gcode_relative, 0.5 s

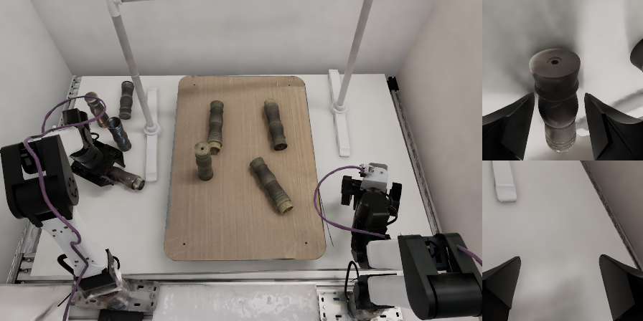R 297 -347 79, 90 -32 -28, -25 -93 26, 89. L 334 385 22, 22 4 -97, 91 -37 19, 56. Camera -141 -3 961, 50 1 -87, 5 -100 1

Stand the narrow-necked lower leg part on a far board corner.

T2 G91 G1 X5.0 Y1.8 Z29.7 A1.6 B-4.8 C-0.2 S0.0
